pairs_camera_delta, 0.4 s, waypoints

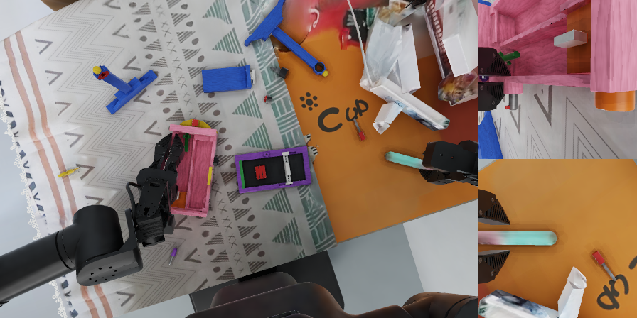R 451 9 744, -1 0 100, 25 -97 0, 35. L -161 -44 767, 8 -71 70, -99 -12 -1, 7. Camera 808, 1 1 -100

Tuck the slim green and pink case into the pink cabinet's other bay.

R: position x=+0 y=+1 z=+37 rotation rx=+0.1 ry=+0.1 rz=+0.3 grip=+1 | L: position x=+0 y=+0 z=+0 grip=-7
